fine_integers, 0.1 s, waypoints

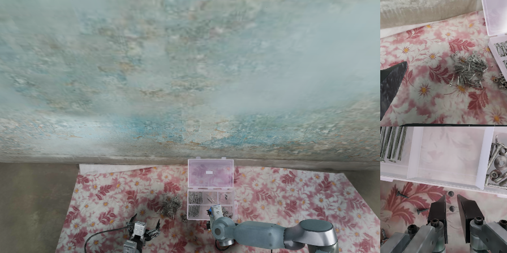R 337 -95 34, 25 6 -97, 25 -97 0, 14. L 310 204 226, 82 -14 -56, -16 -99 0, 101. Camera 73 21 1469, 49 2 -87, 6 -100 1
33712,-9493,3362,-30582,-3876,-4013,1389,30982,20448,22606,26959,-2150,14362,10140

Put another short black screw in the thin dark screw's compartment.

33796,-9556,1381,-30596,-3895,-3999,1300,30982,20448,22606,26959,-2150,14362,10140
